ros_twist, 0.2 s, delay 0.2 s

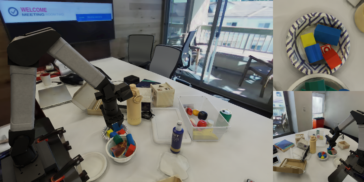R 342 -32 152, 25 36 -90, 94 -31 13, 27. Camera 55 -509 633, 58 67 -46, 75 -66 -1

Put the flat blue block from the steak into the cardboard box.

twist: {linear: {x: 0.040, y: 0.116, z: -0.022}, angular: {x: 0.13, y: 0.04, z: -0.10}}
gripper: {position: 0.021}
